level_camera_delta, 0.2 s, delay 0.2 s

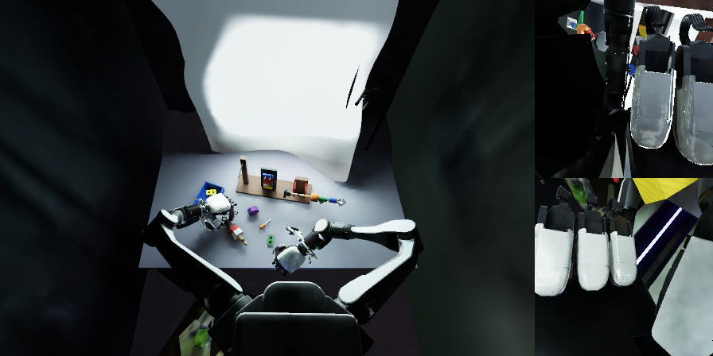R 67 1214 351, 1 100 -1, 72 0 70, 57, tips 41 118 75, 45 35 81, 22 79 11, 36 77 -2, 48 77 -19. L -173 1223 501, 47 77 -43, 70 -3 71, 24, tips 20 -98 80, 21 -47 81, 16 -73 18, 32 -72 8, 49 -71 -4. Camera 1248, 0 86 51, 100 0 0

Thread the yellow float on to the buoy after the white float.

R499507501500500500470t501493499i500506499 L500500500500500500486t500500500i500500500
